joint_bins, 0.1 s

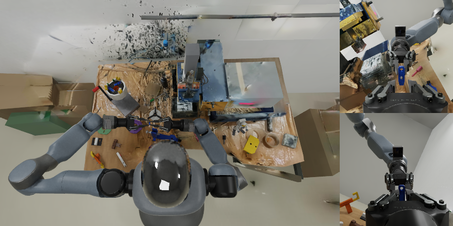R joints -59 67 5 106 16 23 -57, 322 107 246, 3 99 16, 90 -10 43, 14. L joints 151 2 -97 -115 -40 -28 43, 329 123 232, 10 -92 -38, -90 8 -43, 28. Camera -16 -15 1283, 36 1 -93, -1 -100 -1

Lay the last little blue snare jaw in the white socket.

128 128 128 128 128 128 128 0 128 128 128 128 128 128 128 59
